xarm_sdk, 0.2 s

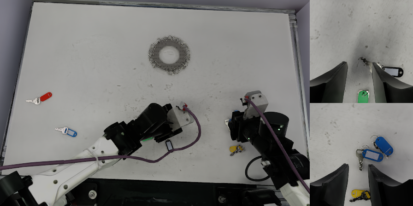R 256 -260 82, 63 15 -77, 24 -97 1, 30. L 246 -33 68, 29 -67 -68, -91 -42 2, 41. Camera 158 17 767, 22 0 -97, 4 -100 1
right.set_servo_cartesian([256.3, -260.0, 82.1, 179.5, -40.1, 14.1])
right.set_gripper_position(288)
left.set_servo_cartesian([246.5, -33.4, 67.7, 178.2, -47.3, -64.2])
left.set_gripper_position(394)

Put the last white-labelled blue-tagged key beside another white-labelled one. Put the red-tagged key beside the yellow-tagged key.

right.set_servo_cartesian([248.3, -263.5, 67.2, 179.6, -37.7, 11.6])
right.set_gripper_position(291)
left.set_servo_cartesian([257.2, 3.6, 76.5, 179.5, -49.3, -65.9])
left.set_gripper_position(405)
